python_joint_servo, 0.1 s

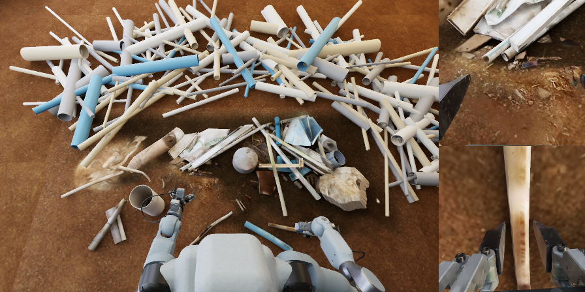R joints -87 30 13 81 -22 -7 -44, 174 -507 22, 0 0 -100, 99 -17 0, 30. L joints 92 -69 -25 -115 -17 29 -4, 414 211 221, 79 -13 -60, -17 -99 -1, 101. Camera 77 30 1567, 41 -1 -91, -1 -100 1
right.servo_j([-1.522, 0.524, 0.221, 1.408, -0.385, -0.120, -0.770])
right.gripper.move(0.030)
left.servo_j([1.607, -1.207, -0.437, -2.000, -0.296, 0.498, -0.076])
left.gripper.move(0.101)

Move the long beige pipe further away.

right.servo_j([-1.523, 0.522, 0.222, 1.411, -0.384, -0.121, -0.772])
right.gripper.move(0.032)
